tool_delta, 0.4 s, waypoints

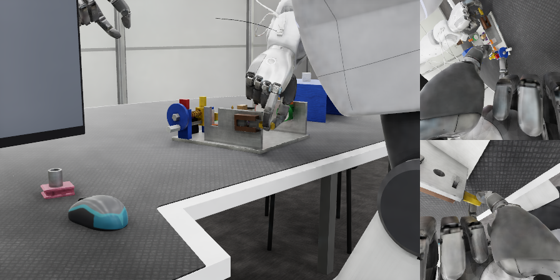R 130 190 1073, -12 99 2, 69 7 72, 10, tips -46 -88 191, -46 -107 193, -28 -79 94, -8 -80 88, 11 -86 81. L -170 -13 1007, 66 75 6, -63 50 59, 24, tips -48 82 190, -47 115 190, -26 85 90, -5 87 85, 13 92 75. Camera 251, 0 20 98, 100 0 0

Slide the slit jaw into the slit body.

R506499501500500500490t500500500i500500500m500500500 L500500500500500500503t500501500i500499500
